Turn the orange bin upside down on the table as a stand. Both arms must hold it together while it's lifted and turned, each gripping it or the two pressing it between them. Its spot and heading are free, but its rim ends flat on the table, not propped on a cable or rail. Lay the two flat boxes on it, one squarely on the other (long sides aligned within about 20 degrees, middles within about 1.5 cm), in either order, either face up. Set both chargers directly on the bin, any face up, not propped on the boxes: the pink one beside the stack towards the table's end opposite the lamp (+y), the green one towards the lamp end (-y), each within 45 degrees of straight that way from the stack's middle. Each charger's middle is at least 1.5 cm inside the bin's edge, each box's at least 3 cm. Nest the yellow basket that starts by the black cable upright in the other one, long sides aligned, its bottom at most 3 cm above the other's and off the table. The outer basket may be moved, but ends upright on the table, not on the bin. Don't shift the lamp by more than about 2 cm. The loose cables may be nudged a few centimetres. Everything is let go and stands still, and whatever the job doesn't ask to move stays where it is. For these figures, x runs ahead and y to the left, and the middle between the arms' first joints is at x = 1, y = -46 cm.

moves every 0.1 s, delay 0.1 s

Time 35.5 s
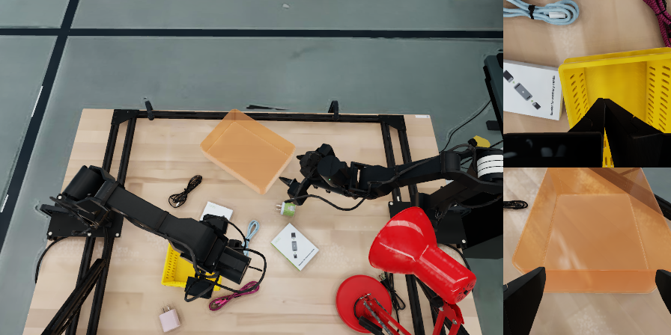C565 R528732359431553549559501581079 L475727295499600507477507403000

L516506539490506504500
L515505541489506503500
L514505544489506502500
L513505547488506500500
L511504549487506497500
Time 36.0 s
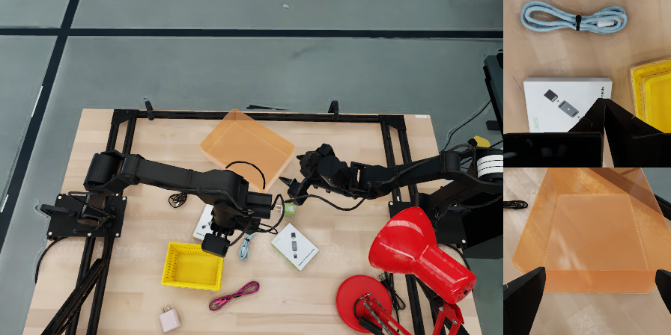C565 R528732359431553549559501581079 L482730314494599490469489406000

L509503550488506495500
L507503552488506494500
L504502554489506492500
L500501554489505490500
L498500555491504487500
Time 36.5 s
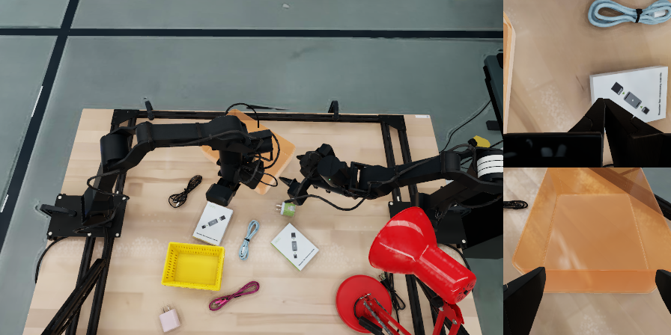C565 R528732359431553549559501581079 L485731341502595469459472413000

L496500555492504486500
L492499554493504485500
L489498553495503484500
L487498552497502484500
L485498550499501484500
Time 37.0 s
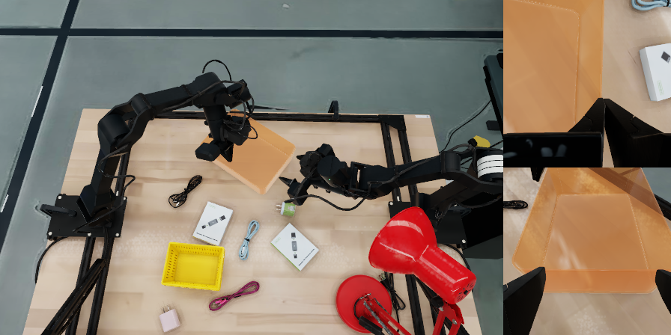C565 R528732359431553549559501581079 L481731370525586455446474420000

L483497546500501484500
L481497544501501485500
L481497541502500486500
L481497537503500487500
L481497532503499488500
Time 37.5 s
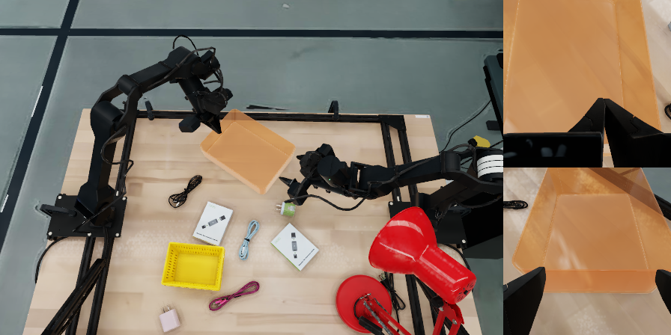C565 R528732359431553549559501581079 L472730392546577456441490420000

L483498527503499490500
L485498523503499491500
L488498518503500493500
L491498513502500495500
L495500507501500497500
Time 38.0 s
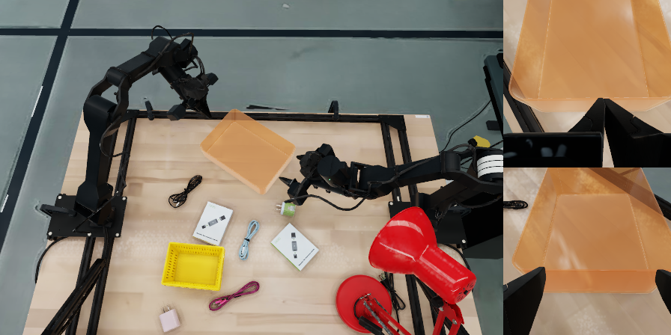C565 R528732359431553549559501581079 L465730402558571460441502419000

L498500503
hold
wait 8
R499505500 L501506499
R497511501 L502512499
R497515502 L502515499
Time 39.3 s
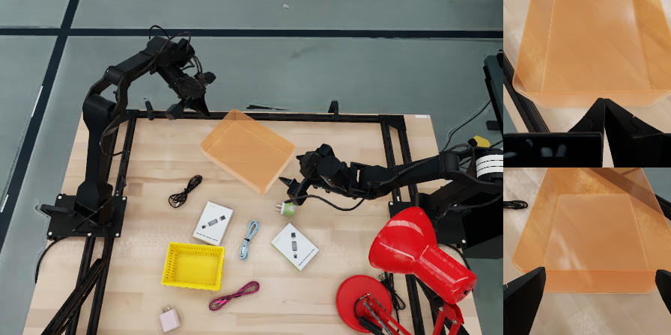C565 R527734359431553549559501581079 L465732403558570460441503419000

R499510501 L501509499499499500500
R499510501 L502509499
R498513501 L502512499
R498515502 L502514498
R497515502500499501500 L503515499
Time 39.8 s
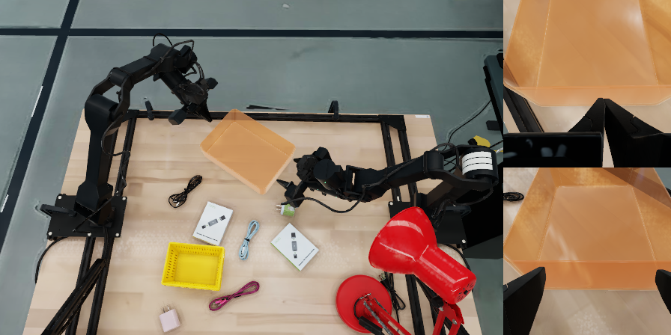C565 R526739360431553549559501581079 L466738402559570460442502419000

R497515502 L503515498
R498509501 L502510499499499500500
R498507502 L502507498
R496508503 L504508497
R494506504 L505507495
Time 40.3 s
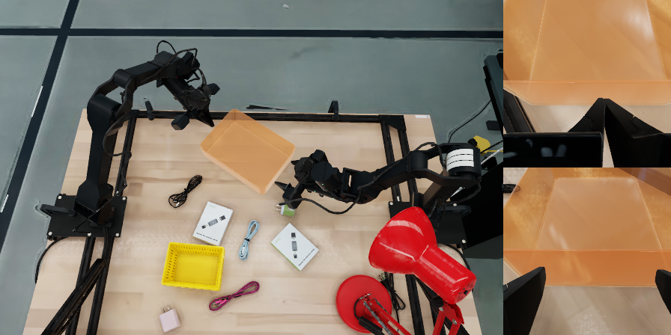C565 R525744361430553549558502581079 L467743401559570459442501418000

R493502504 L506502496
R493496505500501502500 L507499493499501500500
R493491505501501503500 L509498491499502499500
R492489505501501504500 L510498489499503499500
R494487504501501503500 L509495490499503499500
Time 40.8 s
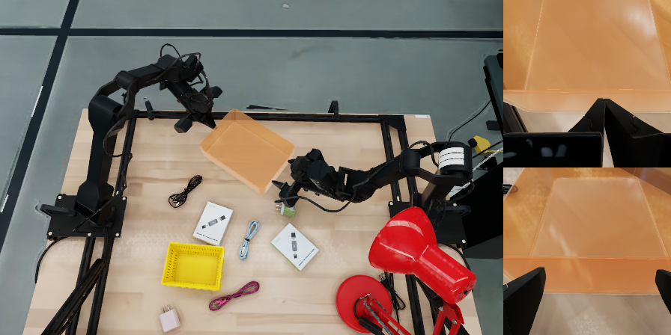C565 R523745362430553549558502581079 L469744400558571460442502418000

R495485503 L507492491498502499500
R496482503 L507488492498502498500
R496479503501500504500 L506483492498502497500
R497478503501500504500 L507481492498502497500
R497482503501501503500 L507485492498501497500
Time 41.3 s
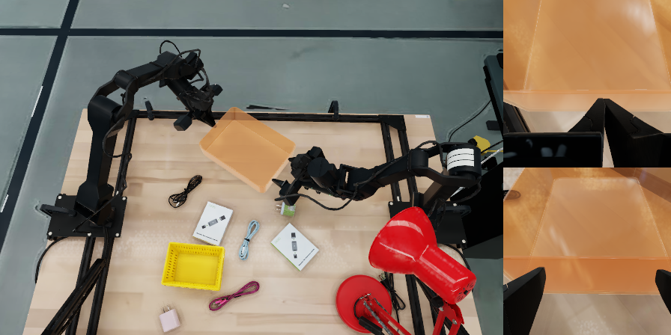C565 R523740362430553548558502581079 L469740400558571459442501419000

R497481503502500505500 L507485491498501496500
R498480501503499506500 L507484489497500496500
R500479501503499506500 L507482488496500496500
R500479501502499506500 L507482488496499496500
R499479501502499507500 L507482488496499495500
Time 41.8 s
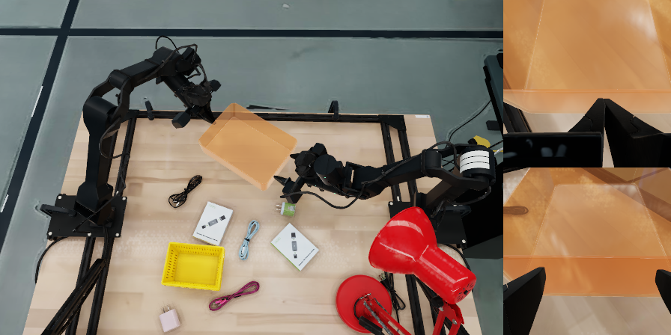C565 R524734361427548548556503583079 L469733398561568459444501417000

R500479501503499507500 L506482488496500495500
R499484502502500505500 L506487490497501496500
R500484500502499507500 L507487489496499496500
R501483500502498509500 L507486486495498495500
R502482500502498510500 L506484485493497494500
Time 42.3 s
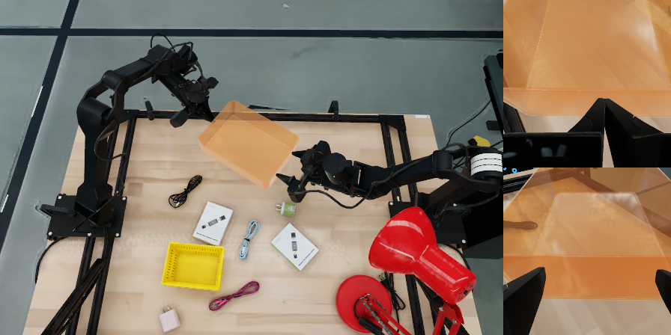C565 R525728361421540547554505584079 L469727395566563459449498414000

R503481500503498510500 L506484485494497494500
R501485500502499507500 L507488487495499495500
R501485500501499508500 L507487487495498495500
R502484499501498511500 L506486486493497494500
R503485499501498512500 L506485484492496494500
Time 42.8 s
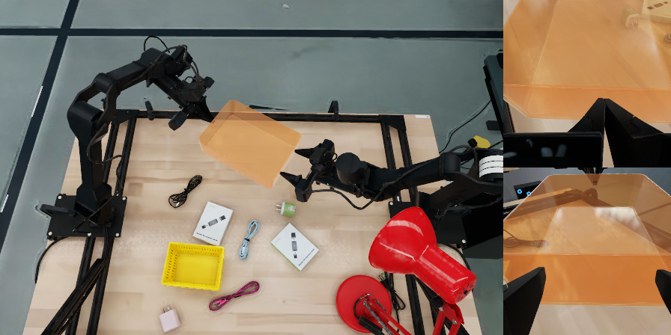C565 R526723360416530546550509586079 L470723392573556460455495411000

R502485499500498512500 L506486485492497494500
R502485499499498512500 L506487485491497495500
R502486498498498512500 L506487485491496495500
R502487499497499512500 L506488485490496495500
R502487499495499513500 L506488485488495496500
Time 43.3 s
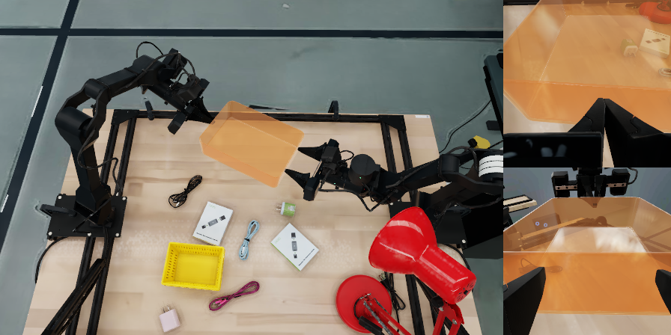C565 R529717359410512543544521587079 L471717388581545463466483407000

R502487499493499514500 L505487486486495498500
R501489499489500513500 L505489487484495500500
R500490499486500512500 L505490489483495502500
R499494500491500507500 L505494491490498501500
R498496501497500503500 L504495493497501499500
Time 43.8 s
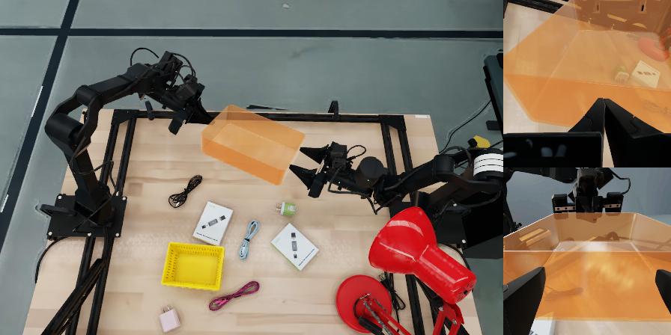C565 R530714358409502542539542582079 L471714385585538464478463410000

R498497501 L504497494500503498500
R498497501 L504497493500503498500
R498498501 L504496493
R498497501 L504497494
R498497501 L504497494
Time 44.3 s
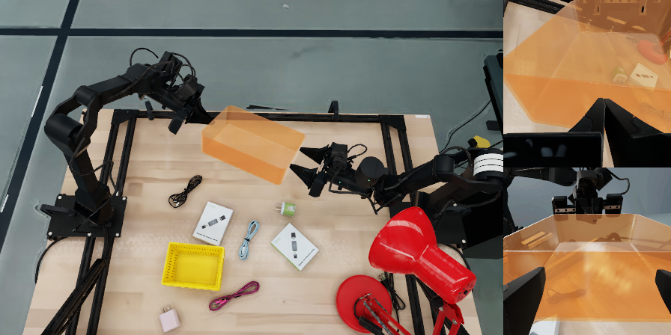C565 R530713358409501542539543582079 L471714385585538464478462410000

R498497501 L504497494
R498497501 L504497494
R498497501 L504497494
R498497501 L504497494
R498497501 L504497494
R498497501 L504497494
R498497501492500505500 L505497493491499502500
R498497501484500509500 L504497494484496505500
R498498501473499513500 L504497494474492509500
R498497501468499516500 L504497494469490512500
R498497501465499517500 L504497493466490513500
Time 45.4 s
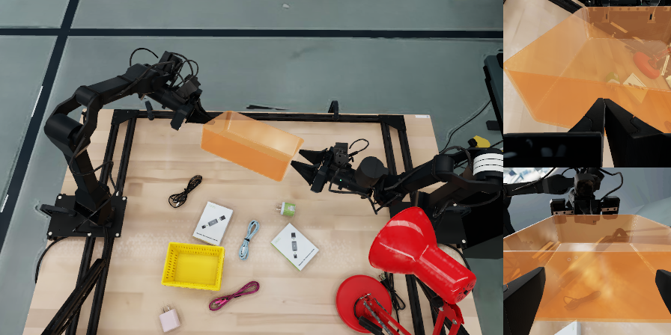C565 R530713358410501543532567567079 L471714385585537464493440421000

R498497500465499517500 L505497493466490513500
R498497500465499517500 L505497494466489513500
R498497501465500517500 L504497494466489512500
R497496501465500518500 L504498494466489512500
R498497501465499518500 L504497494466490513500
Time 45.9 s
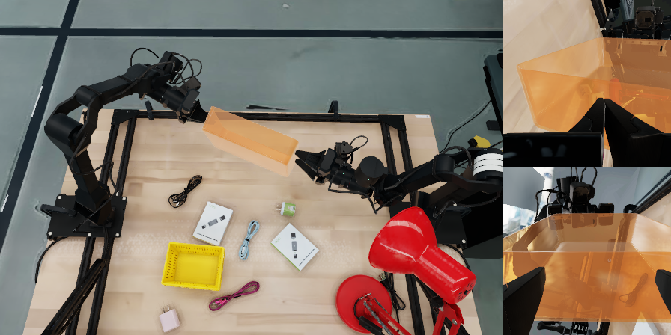C565 R530714358410500543504600508079 L471713384585537463529408475000

R498496501465499518500 L504497494467490513500
R498497501465500517500 L504498494467489513500
R497497500465499517500 L504499494466489513500
R498495501466499518500 L504498495466489513500
R498496501466499518500 L504497494466489513500
